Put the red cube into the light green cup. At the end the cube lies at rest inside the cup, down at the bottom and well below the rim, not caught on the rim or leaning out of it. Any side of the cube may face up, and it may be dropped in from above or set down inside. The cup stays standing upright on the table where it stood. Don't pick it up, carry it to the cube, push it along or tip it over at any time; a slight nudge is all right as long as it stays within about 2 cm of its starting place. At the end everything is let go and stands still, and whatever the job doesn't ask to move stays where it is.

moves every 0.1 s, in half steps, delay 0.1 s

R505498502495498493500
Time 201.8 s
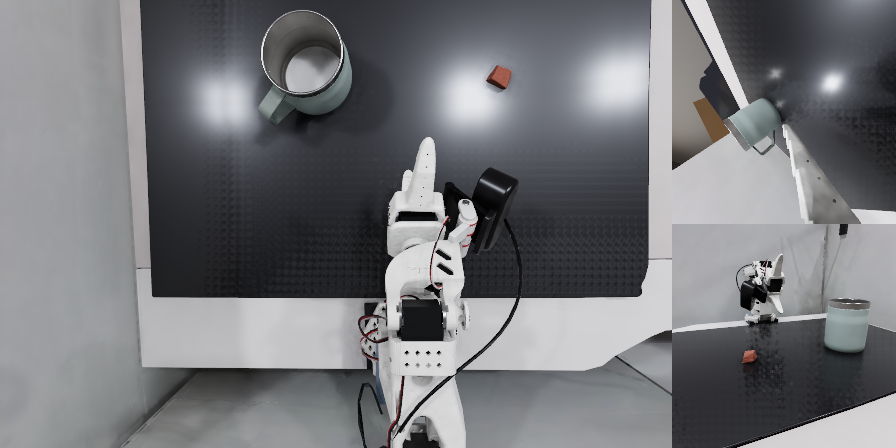C597 R505615263498564576495576436115

R515500505490498487500
R532500515477490469485
R546500524468484459486
R558504537460476456463
R563508544459468456471
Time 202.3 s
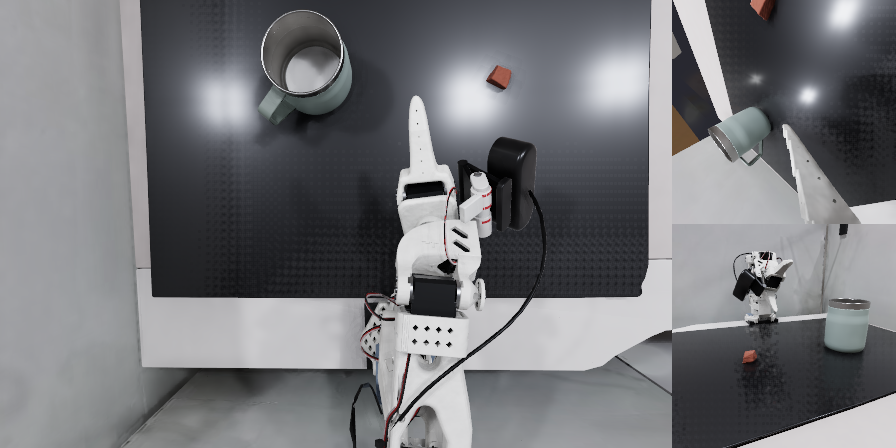C597 R510614267505575566522564426098

R568514552458458454460
R573520557457450457471
R573526557458442459476
R572530555463438461489
R554534538467446472500
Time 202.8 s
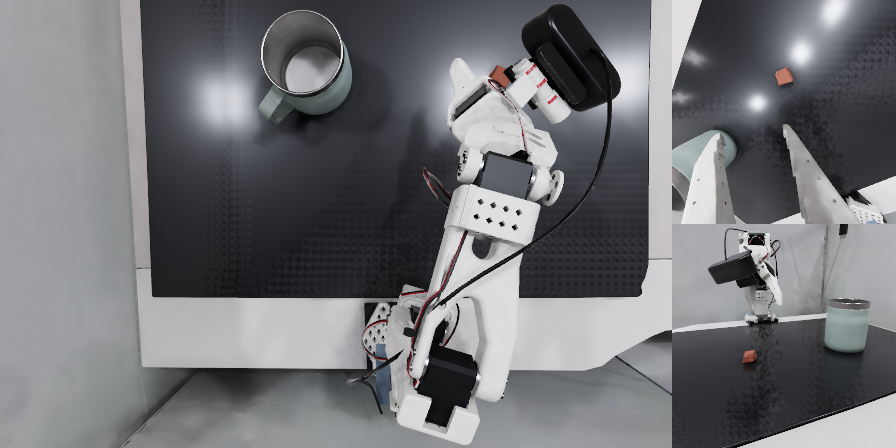C597 R526614282514587547578519441044

R537534522471454482500
R520526507479472491500
R512520502486484497500
R510514498491494499500
R509508496
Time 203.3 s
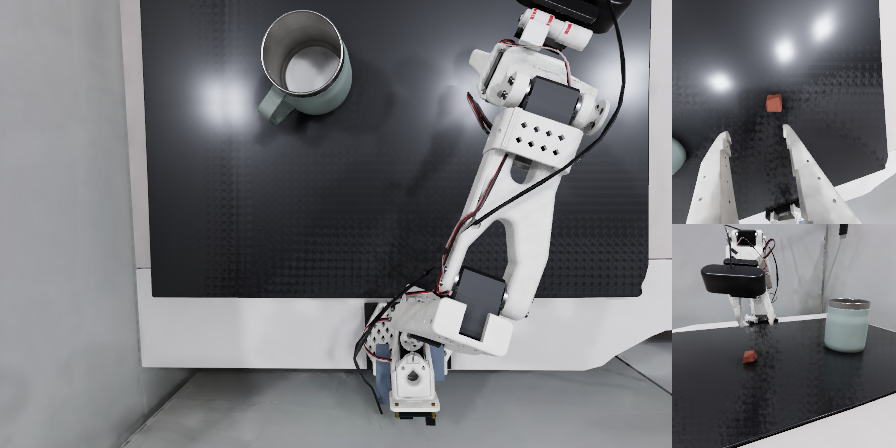C597 R530618286512592537592503462044

R509506494
R509506496
R507506497
R507504497
R506504498
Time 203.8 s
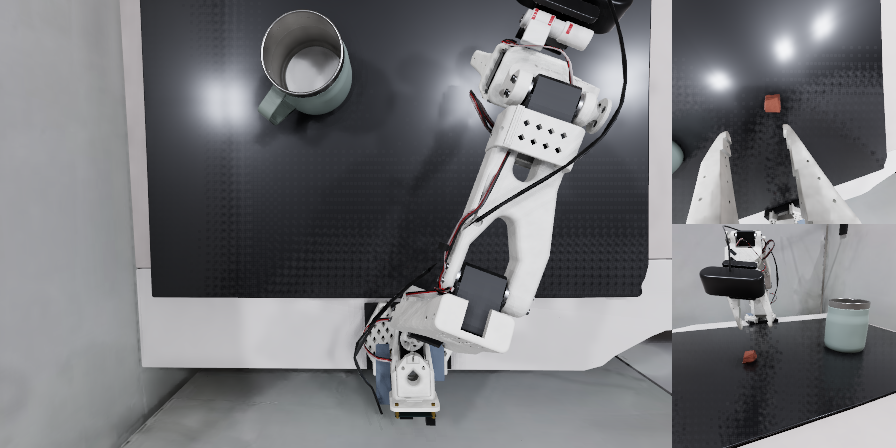C597 R530619286512592536592503462044

R504504499
R502502499
hold
hold
R503514503500502500500
R507526506501506502500
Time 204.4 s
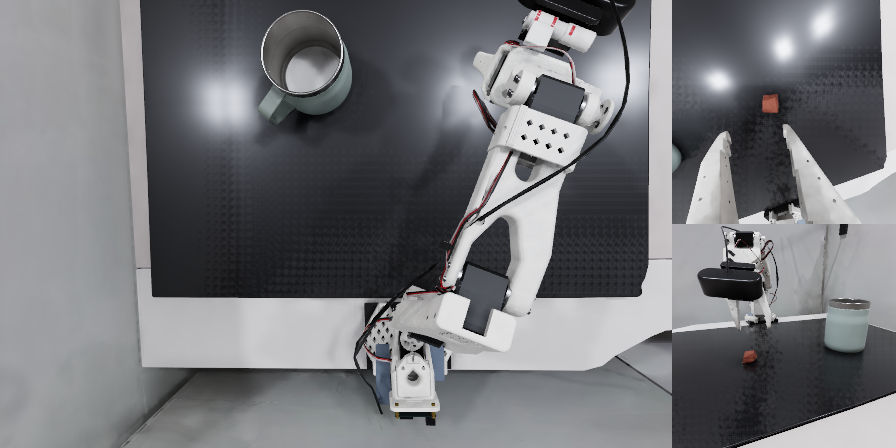C597 R531619286512593535592503461044

R507540508501508502500
R505550507501506502500
R502548506
R501540504
R501526504
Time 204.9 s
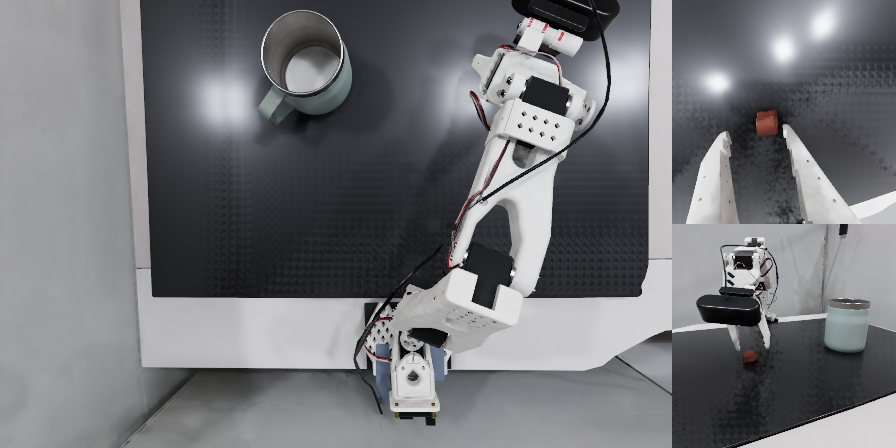C597 R532629288513592536592503460044

R500518500
R497508503501504502460
R493502505501504502460
R493500503501502502471
R494502502501502502483
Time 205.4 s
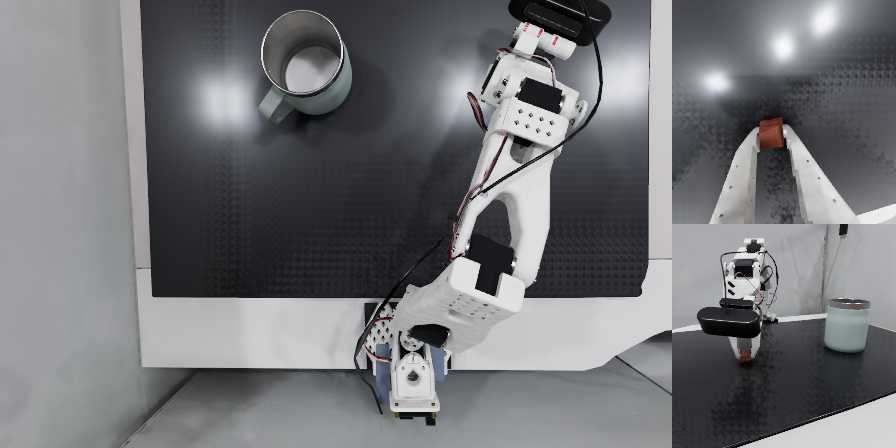C597 R532632288513593535591503459018

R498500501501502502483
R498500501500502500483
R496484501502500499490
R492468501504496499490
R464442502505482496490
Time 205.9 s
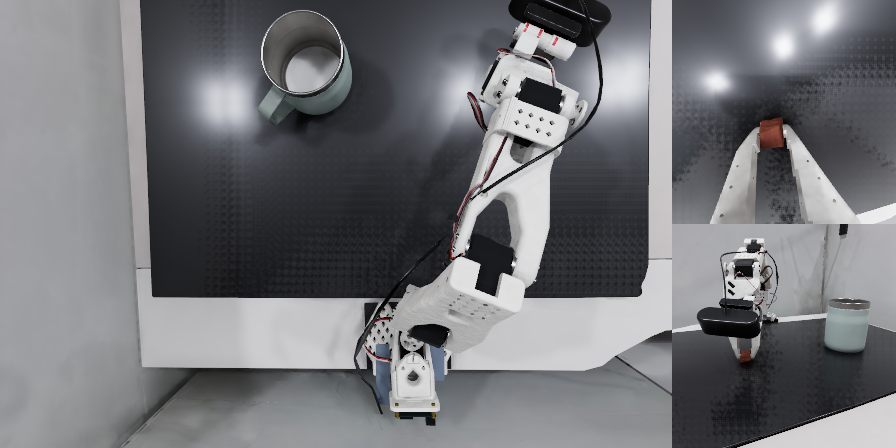C597 R532631288512593535591503459018

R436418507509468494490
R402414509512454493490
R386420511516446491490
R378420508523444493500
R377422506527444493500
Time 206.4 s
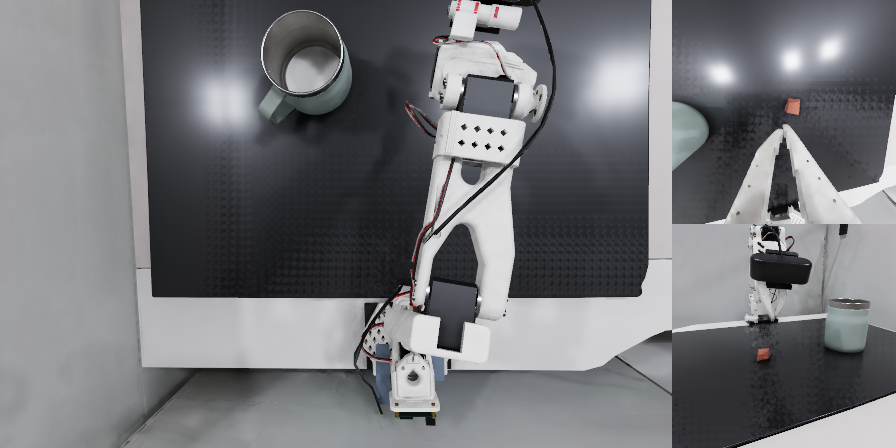C597 R510611289503588547600501492000

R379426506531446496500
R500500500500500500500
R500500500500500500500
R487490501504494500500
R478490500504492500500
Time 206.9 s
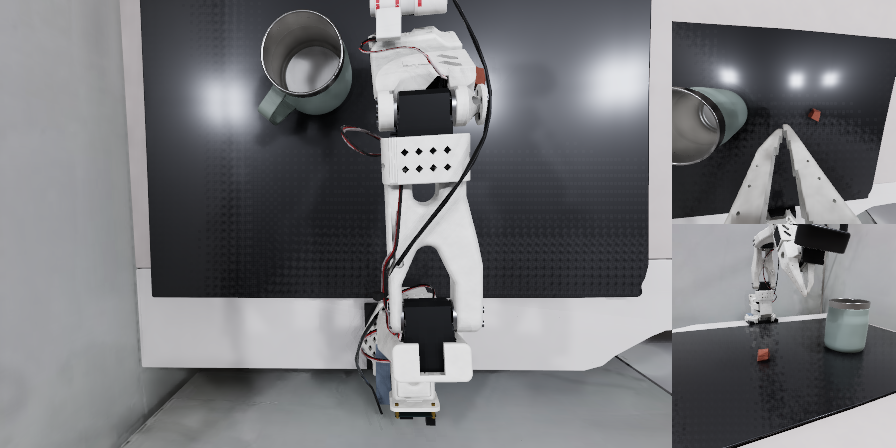C597 R499605290495583555599499511000

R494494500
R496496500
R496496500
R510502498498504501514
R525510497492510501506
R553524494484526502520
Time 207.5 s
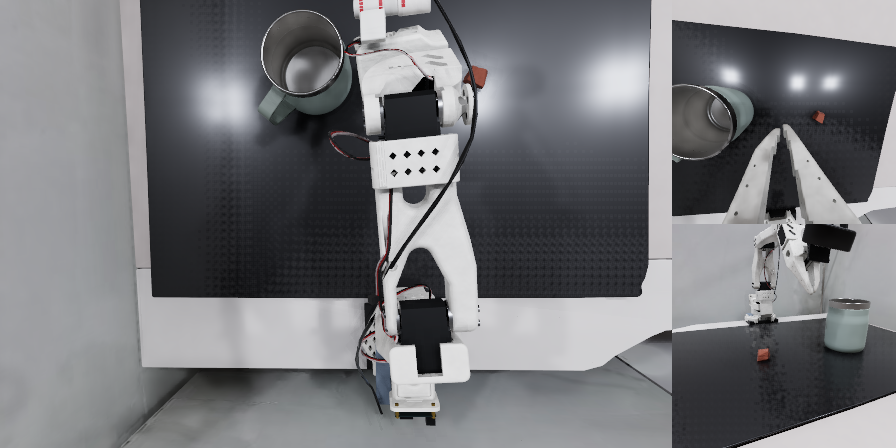C597 R499604290495583556599499511005

R580536489478538505515
R594546488476544505531
R592546487477546507523
R577544488481540507515
R563540490487532505500
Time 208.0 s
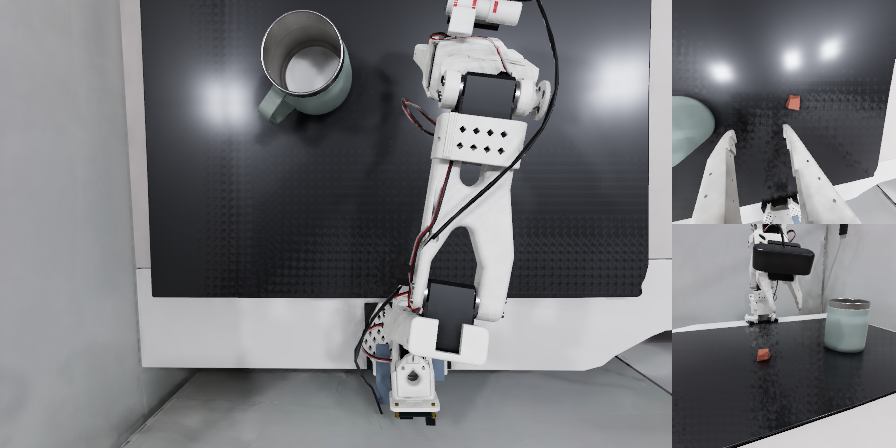C597 R519614288507591540598502478042

R536530494491520504500
R520522501495512504500
R508512503499508503500
R507506501
R505502502
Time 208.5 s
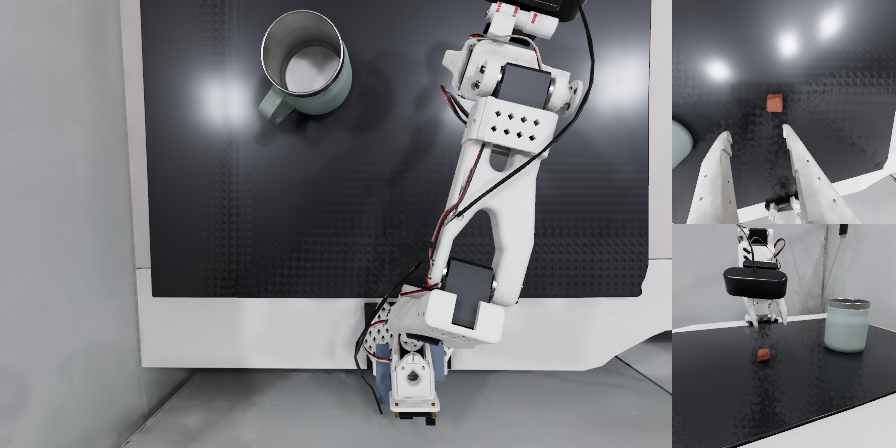C597 R523618287508594533595503470043

R503502501
R503500501
R504500500
hold
hold
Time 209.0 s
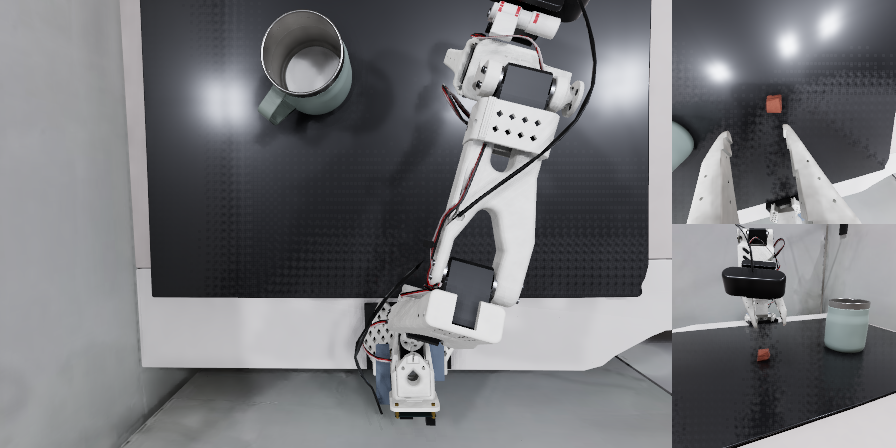C597 R524618287508594534595503469043

hold
hold
R504514500
R511528500500504500500
R508546499
R507556501
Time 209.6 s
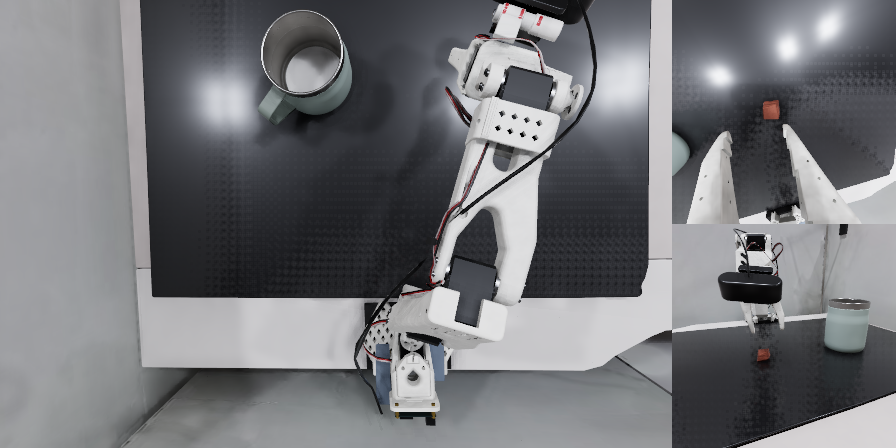C597 R525623288510593536594503467043

R503550501
R502542499
R500528500
R499520498
R496510500498500501460
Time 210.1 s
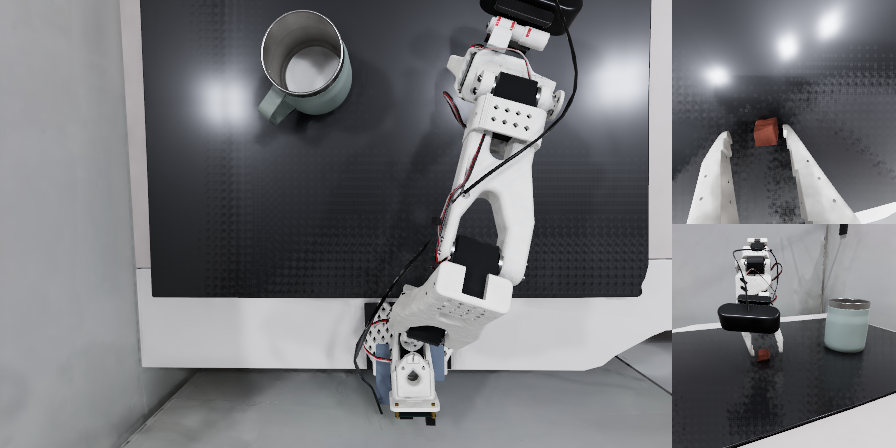C597 R526631289509593535594503466043

R491504499498500501460
R494502500498500501470
R496502500498498501485
R497502499498498501485
R495502498498498501485
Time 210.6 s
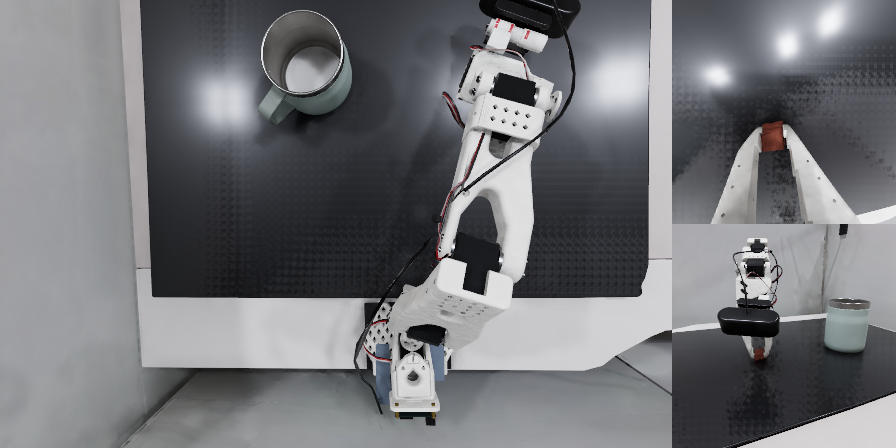C597 R526632289509593535594504465017

R496502500
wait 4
R497484499502498499490
R495470498504496499490
R474440500507484495490
R451418502510470494490
R421412506516458491490
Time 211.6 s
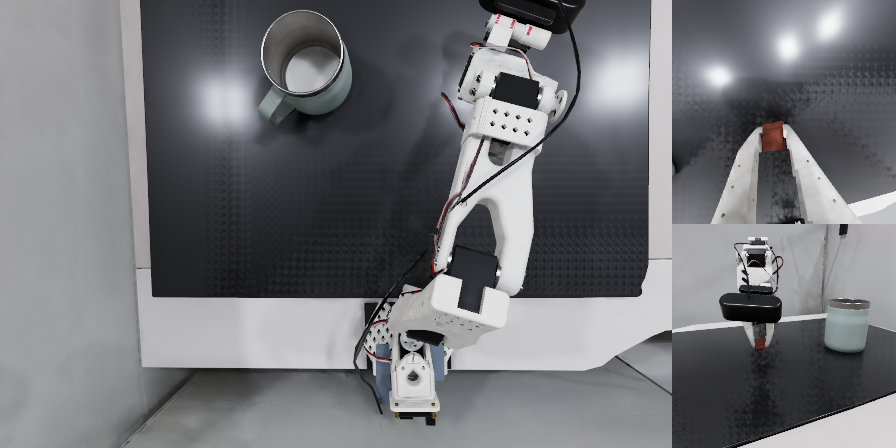C597 R523625288509593537595503469017

R403414505520450492490
R395416506525448492490
R394418504530450494490
R390426501532452498490
R388436496530452501490
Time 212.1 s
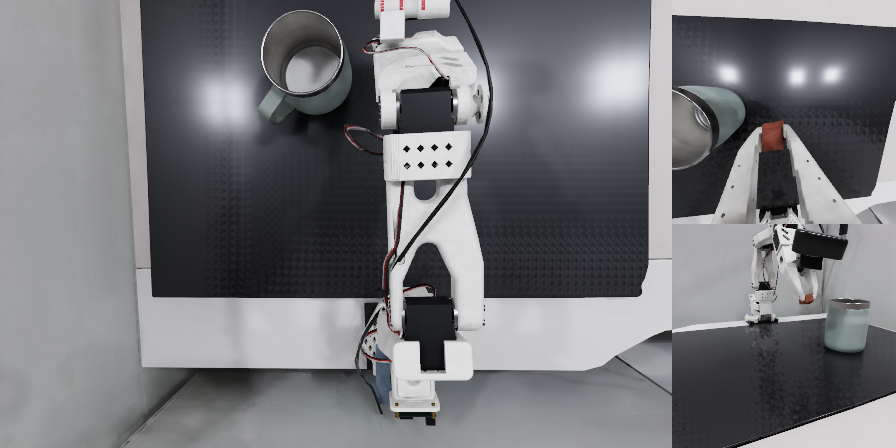C597 R497603290493582557599500512017

R402472492515460500490
R417500492504470500490
R448516495496484500490
R475520497492494501490
R491510499
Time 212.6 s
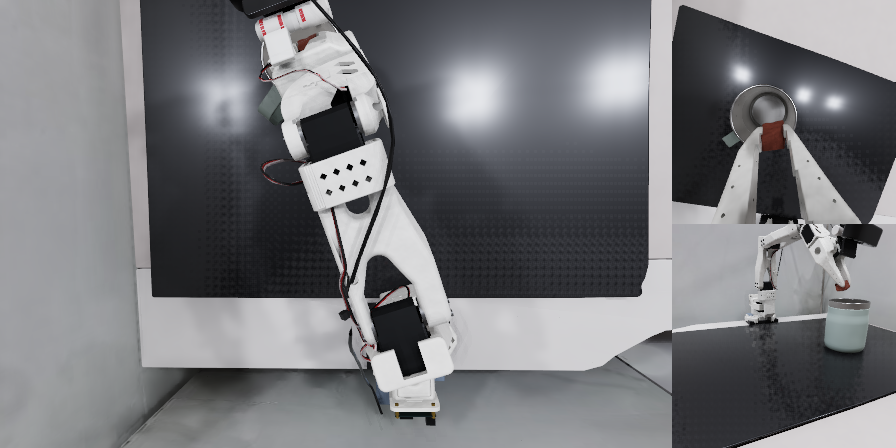C597 R480601288480579558594499534017

R494502500
R496498500
R496498500
R496498501
R496496501
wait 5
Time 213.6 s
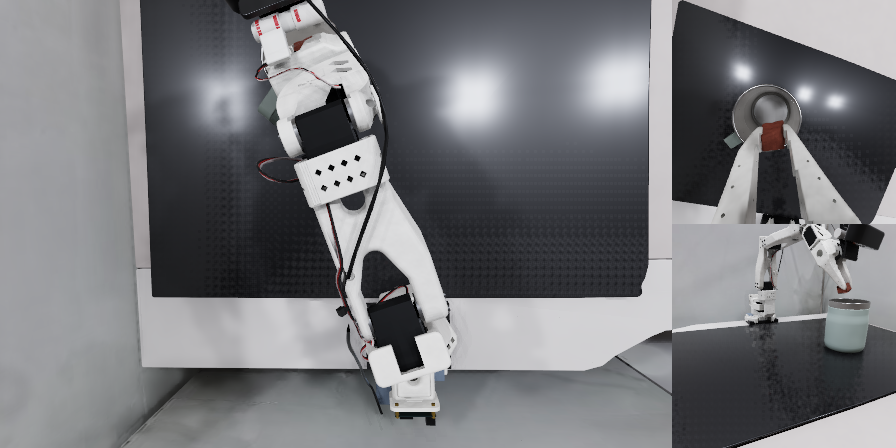C597 R479602288480580557594500534017

hold
hold
R500500500500500500528
R500500500500500500528
R501486497502500499522
R502472495502500499506
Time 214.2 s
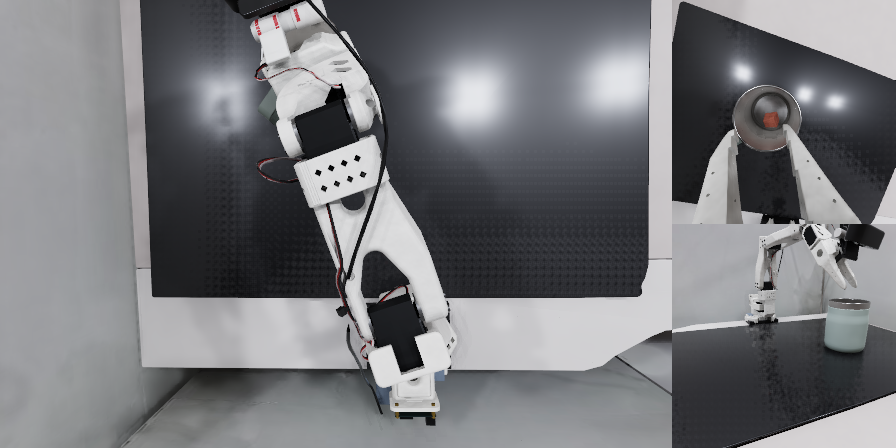C597 R479601289479579558594500534042

R506454487503500501500
R508444484
R505458485503500501500
R504476490
R503492492
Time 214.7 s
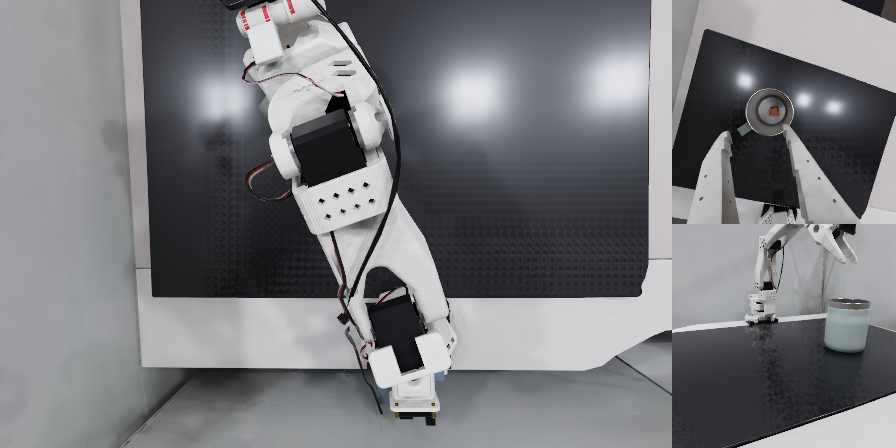C597 R480591286478576561594500534043

R500498496
R503502497
R503504497
R503504497
R503504497
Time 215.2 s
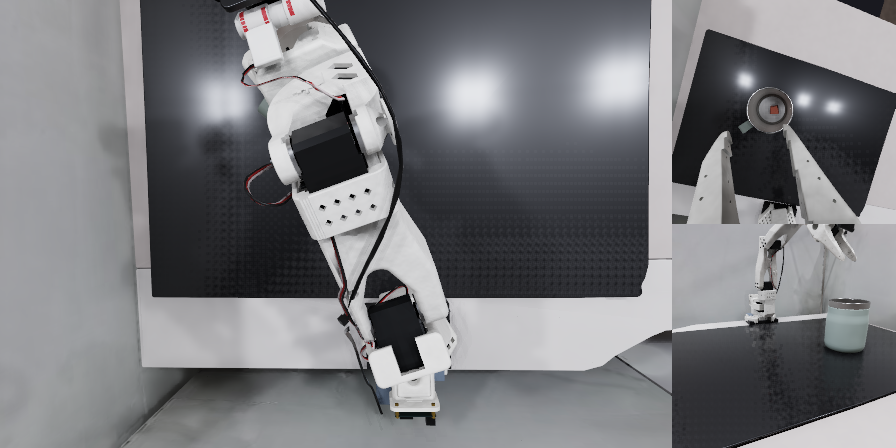C597 R480589286478576561594500534043

hold
hold
hold
hold
hold
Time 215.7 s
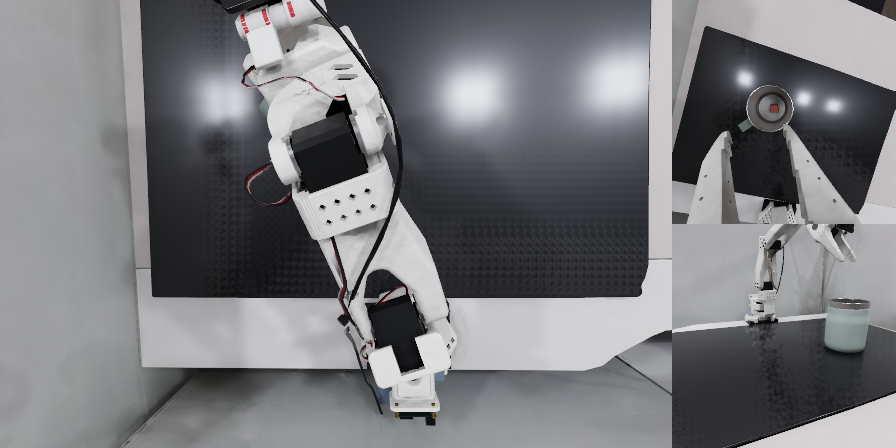C597 R480589285478576561594500534043

hold
hold
hold
hold
hold
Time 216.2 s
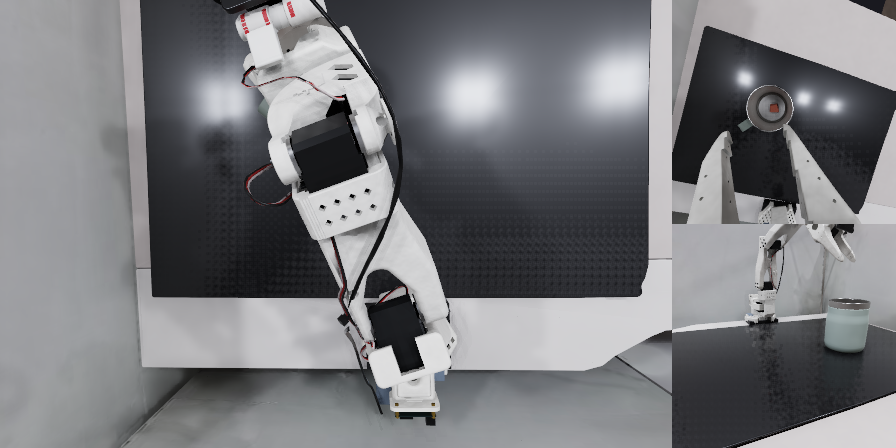C597 R480589285478577561594500534043

hold
hold
hold
hold
hold
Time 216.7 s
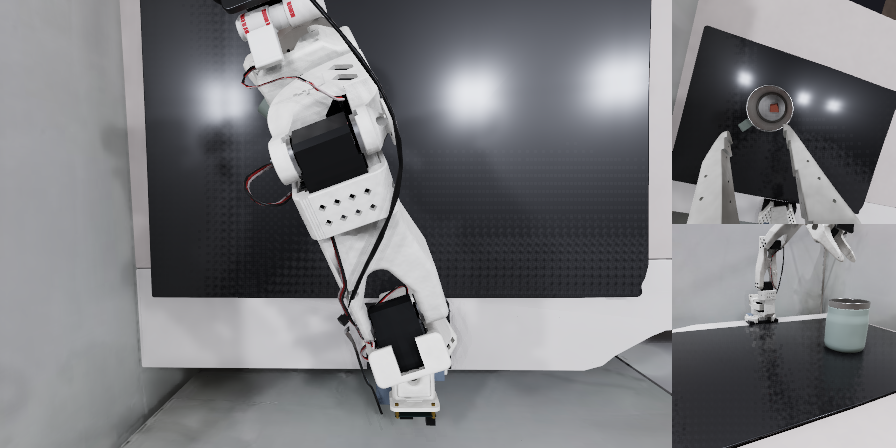C597 R480589285478577560594500534043

done
